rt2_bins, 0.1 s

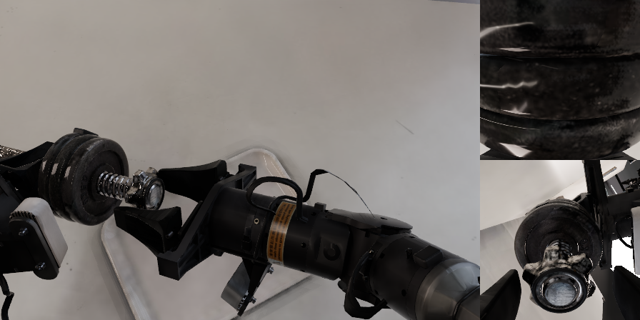R 293 93 181, 24 94 -24, -82 32 47, 68. L 341 220 144, 90 -32 -31, -36 -14 -92, 23. Camera 92 -18 647, 48 5 -88, 11 -99 0

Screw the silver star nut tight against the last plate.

0 128 128 128 128 129 128 81 128 128 128 127 128 128 255
